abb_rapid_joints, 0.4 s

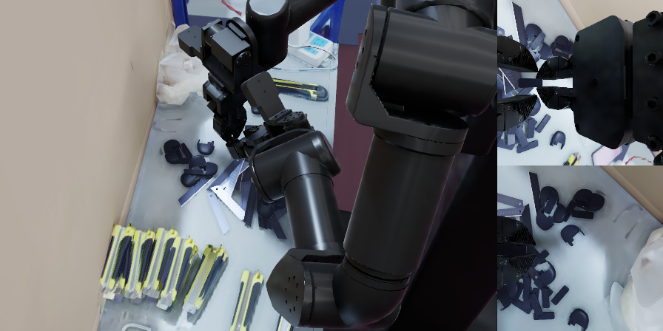R joints -18 -25 56 -103 -115 -4 -89, 299 -57 86, 0 0 -100, -61 -79 0, 10. L joints -9 36 -68 -117 43 32 38, 270 -35 96, 55 -44 -71, -62 -79 0, 31. Camera 80 704 1107, 13 -56 -82, -97 -23 0
T_ROB_R: MoveAbsJ [-18.3,-24.9,56.3,-102.9,-114.8,-4.1,-89.4], vmax, fine, tool0;
T_ROB_R: g_MoveTo 9.8;
T_ROB_L: MoveAbsJ [-9.3,36.4,-68.2,-116.5,43.1,31.9,38.4], vmax, fine, tool0;
T_ROB_L: g_MoveTo 31.2;

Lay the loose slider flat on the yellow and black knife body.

T_ROB_R: MoveAbsJ [-18.4,-25.0,56.4,-102.9,-114.8,-4.1,-89.3], vmax, fine, tool0;
T_ROB_R: g_MoveTo 0.0;
T_ROB_L: MoveAbsJ [-9.4,36.0,-68.5,-115.6,42.4,31.0,38.0], vmax, fine, tool0;
T_ROB_L: g_MoveTo 0.0;
